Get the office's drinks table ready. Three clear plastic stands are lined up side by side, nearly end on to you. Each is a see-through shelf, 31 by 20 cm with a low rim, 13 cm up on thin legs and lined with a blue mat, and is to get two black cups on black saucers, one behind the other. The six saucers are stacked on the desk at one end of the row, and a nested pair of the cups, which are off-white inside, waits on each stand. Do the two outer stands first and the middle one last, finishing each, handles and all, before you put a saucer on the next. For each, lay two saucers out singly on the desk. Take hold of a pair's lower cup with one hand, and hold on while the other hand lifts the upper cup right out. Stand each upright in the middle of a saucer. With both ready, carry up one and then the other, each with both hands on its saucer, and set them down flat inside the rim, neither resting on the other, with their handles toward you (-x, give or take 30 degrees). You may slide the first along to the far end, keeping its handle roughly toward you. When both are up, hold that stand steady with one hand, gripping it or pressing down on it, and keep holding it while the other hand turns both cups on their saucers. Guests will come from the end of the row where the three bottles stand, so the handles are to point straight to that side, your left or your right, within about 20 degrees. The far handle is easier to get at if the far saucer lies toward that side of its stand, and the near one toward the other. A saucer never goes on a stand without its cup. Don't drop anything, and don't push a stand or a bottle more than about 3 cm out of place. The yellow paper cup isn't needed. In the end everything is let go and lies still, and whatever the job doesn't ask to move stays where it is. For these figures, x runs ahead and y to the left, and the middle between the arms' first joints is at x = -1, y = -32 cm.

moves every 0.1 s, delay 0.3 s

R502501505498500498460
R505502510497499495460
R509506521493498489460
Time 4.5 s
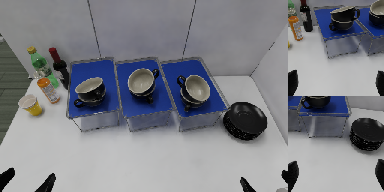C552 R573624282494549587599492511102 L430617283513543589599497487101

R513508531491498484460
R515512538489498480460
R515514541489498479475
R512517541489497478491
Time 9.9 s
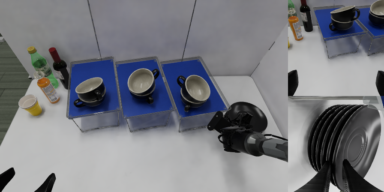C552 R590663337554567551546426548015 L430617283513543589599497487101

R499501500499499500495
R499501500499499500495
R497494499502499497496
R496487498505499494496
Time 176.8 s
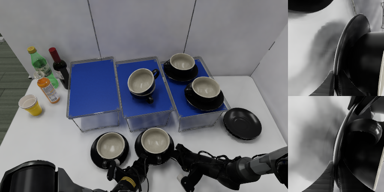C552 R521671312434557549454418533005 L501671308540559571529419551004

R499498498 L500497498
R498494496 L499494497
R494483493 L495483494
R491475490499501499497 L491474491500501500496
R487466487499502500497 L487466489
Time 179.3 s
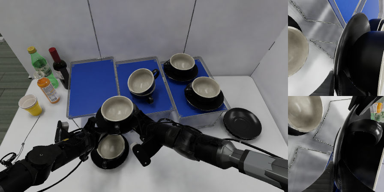C552 R487636324437556554456417535005 L467637322548558566533419548004

R500493502 L504490507503502500496
R499494501 L504491506503501500496
R499495500 L503492504
R499497499 L503494503
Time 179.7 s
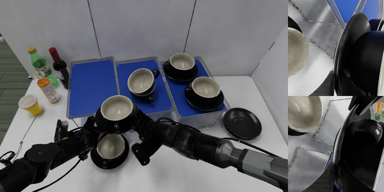C552 R488636324437556554456417536005 L467637322548558565533419548004

R498498498 L501496502
R498499498 L501497502
R498500498 L501497501
R498500498 L500498501
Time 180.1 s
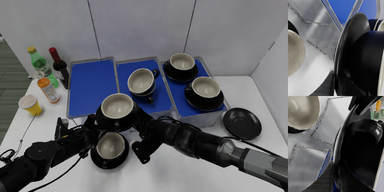C552 R488635325438556555457417535005 L467635323548557566534418547004

R498500498
R498500498
R498500498
R498500498
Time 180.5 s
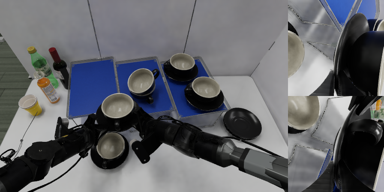C552 R488635325438556555457417536005 L468635324548557566534418546004

R498500498
R495499501 L497498503
R492497503500500501497 L494497505500500499496
R483495510500501502497 L487495513
R476494516500502502497 L480494519
R470495521500503502497 L474495525499502499496
R468495524501504502497 L472496529498503498496
R474497518501503502497 L478498522498503498496
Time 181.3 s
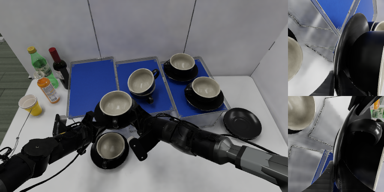C552 R485633327438556556458417536005 L465634326548557567535418544004

R473499518501503502497 L478500522498504497496
R471500520501504501497 L476502525498504497496
R474500518501503501497 L479502522498503496496
R473501518501504501497 L479503523498504496496
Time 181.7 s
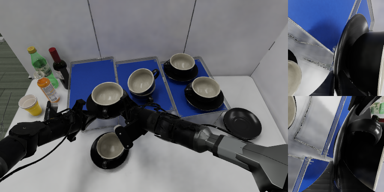C552 R477632335440555559461416538005 L457632335550557565538418543004

R470503519501505501497 L476505524497506496496
R473502516502504502497 L479504521497505496496
R472504517502504502497 L478506521497506496496
R470506518503505501497 L477508523497506496496
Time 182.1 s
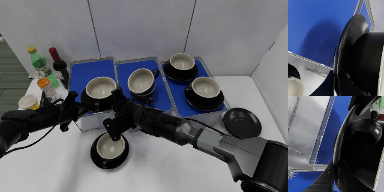C552 R470633343444555563464416541005 L449634344554557562541418540004

R473505516503504501497 L481507520497505496496
R476507514503503501497 L484510518496505496496
R478508513503503501497 L486512517496504496496
R483510510504501500497 L490514512495502496496
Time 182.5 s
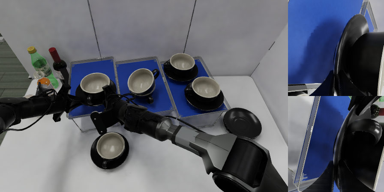C552 R460637350450554568470416544005 L440637353558559556546419537004

R487510506504499499497 L495515506495500496496
R491510502504497499497 L499515501494499497496
R493509500504496498497 L500514499494498497496
R494507499504496498497 L501512498494497497496
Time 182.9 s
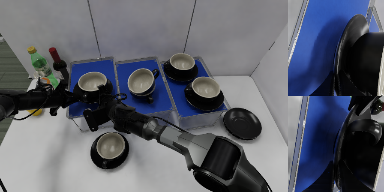C552 R456642354453553571474415547005 L436642359561560552550421535004

R494505499504495498497 L501511497494496497496
R495505498503495498497 L500510497494496496496
R495504498503495498497 L501510496494496496496
R495504498502495498497 L501510496494496496496
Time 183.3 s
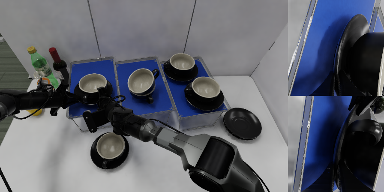C552 R456644355454552572475415546005 L435643359560561551551421534004

R495504498502495498497 L501510496494496496496
R495504498502495498514 L501510496494496496514
R495504498502495498511 L501510496494496495510
R497503498500497500507 L502508495494497495507
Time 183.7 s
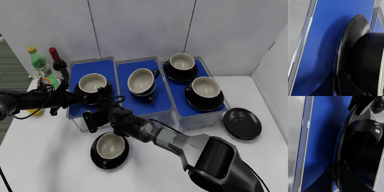C552 R455644355454551572475414545005 L435643360560561551552421534004

R505502506496505504500 L507504491494499494500
R510500511496507505500 L508504491495501494500
R510500510496507504500 L507504492496501496500
R512496504497506503500 L501498490498501497500
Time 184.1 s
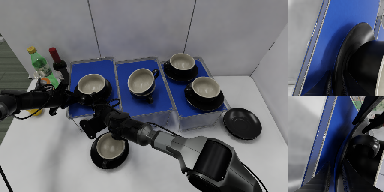C552 R451645351449550569465414537015 L433645361556563554551422537014

R513491496498504501500 L495492490
R514485488 L489485487
R515479484 L485479486
R510482488 L489484488
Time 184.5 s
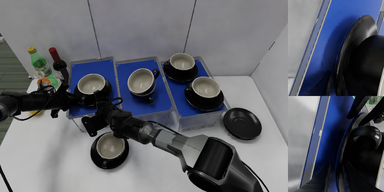C552 R454646352451552570470414542015 L435646358560562550547422541014

R504487492 L494491492
R501493495 L497496496
R500495496 L499497497
R500495497 L499497498
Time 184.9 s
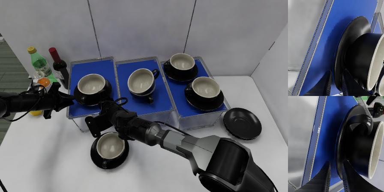C552 R458641349452552571471414543015 L430641356560561552545421541014

R499495497 L499497498
R499496498 L500497499
L500498499
hold
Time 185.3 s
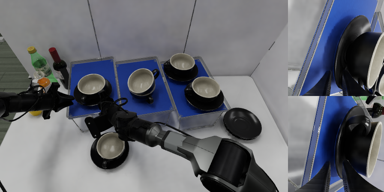C552 R458640349452552571471414543015 L430641355560562551546421541014

hold
hold
hold
R502499494 L498497499500501503500
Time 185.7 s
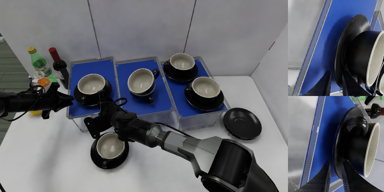C552 R458640348452551571471414542015 L430640355560562551547421540014

R503498488500501500500 L495495497500502506500
R505498475499504499500 L493490493500504511500
R507500465498506499500 L493485490500506516500
R506501469498505499500 L494487492500505514500
R508506469498506499500 L500488492500505515540
R509511467498507499500 L504489491500506516540
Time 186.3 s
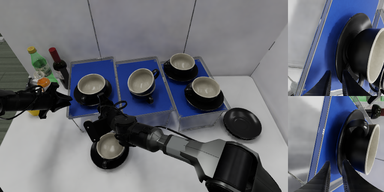C552 R459639343453552571471415543015 L429638353556567549554426539014

R511513471498507498500 L505489493500506515540
R510516468498507499500 L507491494501506516540
R510518467498507499500 L510493494501506517536
R510517471498507499500 L511494495501505516519
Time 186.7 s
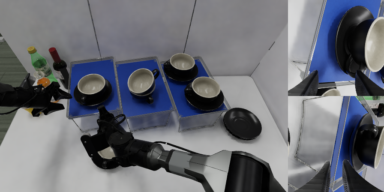C552 R461641332459555573472416547015 L428635349548576545568436535053

R510518471498506499500 L512494497502505517505
R511520470499507499500 L513495498502505518500
R510519473499506499500 L512495499503505516500
R510521472499506500500 L512497501503506516500
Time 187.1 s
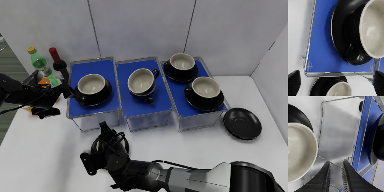C552 R464647321464557574474418551015 L432633345538584540581450529095

R510525471499507499500 L514498502504506517500
R510524475499507499500 L513498503504506515500
R508530477499507498500 L515502506504505516500
R508534480499506498500 L515504509505505516500
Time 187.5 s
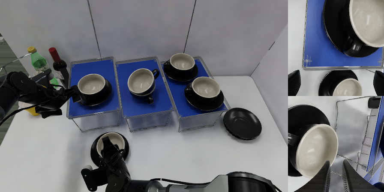C552 R467653309470559575478419554015 L437633342523590537592468521095

R508535482499507499500 L516506511505505515500
R506526488500505499500 L510505511504504510500
R503521494500504499500 L509507512503503508500
R502519497500503498500 L509508513503503507500
